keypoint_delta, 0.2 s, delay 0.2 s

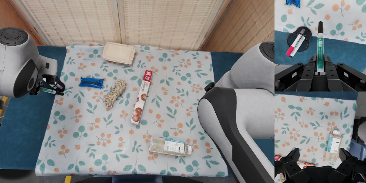R 250 567 167, -1 100 -4, 2 -4 -100, 85. L -414 640 299, -31 95 1, 10 5 -99, 13. Camera 867, 0 92 40, 100 0 0

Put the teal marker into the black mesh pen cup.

L509496539445474509448475483
